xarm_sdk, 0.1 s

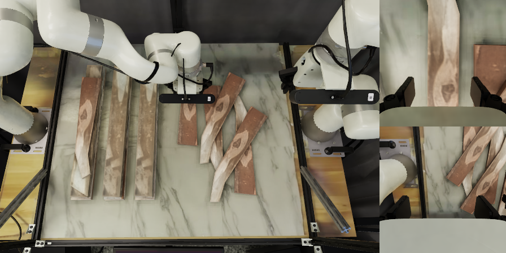R 2 -360 299, 0 0 -100, 1 100 0, 88. L 123 -51 46, -1 0 -100, -2 -100 0, 81. Camera -343 -59 954, 34 0 -94, -1 -100 -1
right.set_servo_cartesian([1.8, -359.6, 299.4, 179.7, 0.0, 179.3])
right.set_gripper_position(845)
left.set_servo_cartesian([122.7, -51.0, 46.2, 179.8, 0.3, -1.2])
left.set_gripper_position(777)

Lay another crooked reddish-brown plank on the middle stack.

right.set_servo_cartesian([1.8, -359.6, 299.5, 179.7, 0.0, 179.3])
right.set_gripper_position(847)
left.set_servo_cartesian([122.9, -50.5, 31.5, 179.7, 1.8, -1.7])
left.set_gripper_position(676)
